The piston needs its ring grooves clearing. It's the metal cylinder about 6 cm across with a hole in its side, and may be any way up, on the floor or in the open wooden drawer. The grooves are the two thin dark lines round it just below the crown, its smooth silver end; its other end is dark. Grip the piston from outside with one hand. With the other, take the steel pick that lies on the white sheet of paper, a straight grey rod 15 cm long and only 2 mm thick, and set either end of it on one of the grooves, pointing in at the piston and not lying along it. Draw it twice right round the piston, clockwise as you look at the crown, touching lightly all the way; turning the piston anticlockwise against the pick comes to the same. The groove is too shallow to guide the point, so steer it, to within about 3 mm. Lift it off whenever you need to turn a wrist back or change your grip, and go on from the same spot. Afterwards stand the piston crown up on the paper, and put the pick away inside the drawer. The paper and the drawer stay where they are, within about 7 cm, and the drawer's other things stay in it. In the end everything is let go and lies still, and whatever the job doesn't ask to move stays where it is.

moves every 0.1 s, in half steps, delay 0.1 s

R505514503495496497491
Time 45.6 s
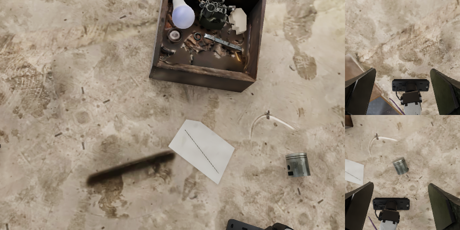C573 R630640282517588545596496471087 L416642346514589543595500469087

R512526505488492495491
R513554509477488497494
R512576514468484497500
R509572510470486497500
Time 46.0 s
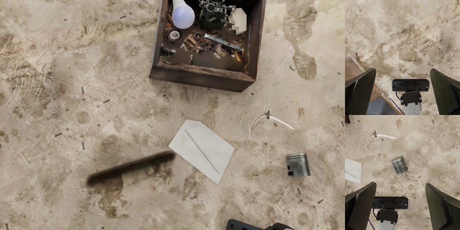C573 R630643282516589542596495473079 L416642346514589543595500469087

R506576507468484497500
R504574501468484497500
R504572499468484497500
R501580494465482500500
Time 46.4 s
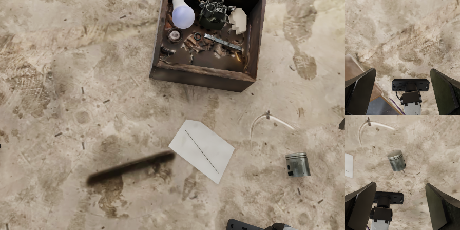C573 R631657284512596526598493481079 L416642346514589543595500469087

R500582490463482499500
R499574488467482500500
R495576481463482501500
R494578475461480501500
